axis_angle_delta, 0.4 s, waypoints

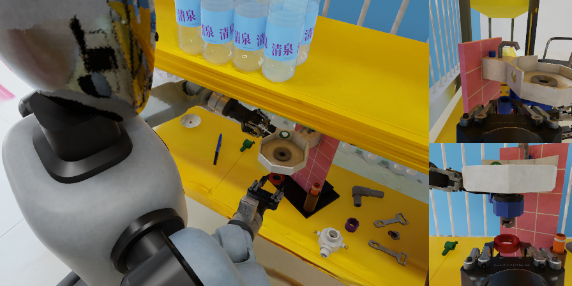R 459 24 139, 90 37 -22, 37 -93 0, 44. L 523 86 220, 33 -91 -26, -94 -34 0, 25. Camera -61 -361 924, 42 56 -71, 80 -60 0

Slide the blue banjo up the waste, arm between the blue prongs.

right position: 0.0 0.1 1.0; rotation: 0.01 -0.01 -1.00 3.6; gripper: 3.3
left position: 0.0 0.0 0.9; rotation: -0.50 -0.86 -0.11 0.4; gripper: 1.5
